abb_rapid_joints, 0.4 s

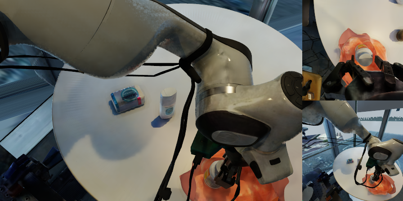R joints -4 34 -38 -107 29 123 22, 481 -364 97, -3 13 -99, 98 20 0, 62. Camera 156 -390 776, 46 34 -82, 60 -80 0
MoveAbsJ [-4.0,33.8,-38.4,-107.2,29.2,122.8,22.3], vmax, fine, tool0;
g_MoveTo 62.2;

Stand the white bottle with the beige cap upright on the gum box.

MoveAbsJ [-4.3,34.4,-38.1,-106.8,29.4,122.9,21.9], vmax, fine, tool0;
g_MoveTo 7.8;
